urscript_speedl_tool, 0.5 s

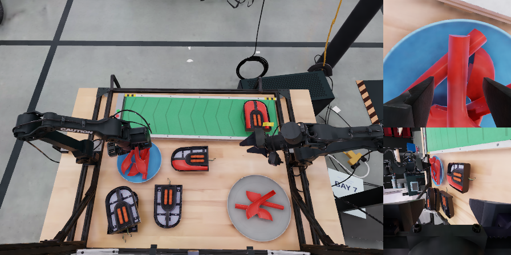R 205 832 293, -86 51 1, 50 86 -1, 79. L -250 967 330, 8 99 7, 97 -9 22, 45. Camera 1034, 0 91 41, 100 0 0

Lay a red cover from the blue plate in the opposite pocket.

speedl(in_tool([0.000, 0.000, 0.000, 0.00, 0.00, 0.00]), a=5) # right
rq_move(1) # right
speedl(in_tool([0.000, 0.000, 0.006, 0.00, 0.00, 0.00]), a=5) # left
rq_move(162) # left
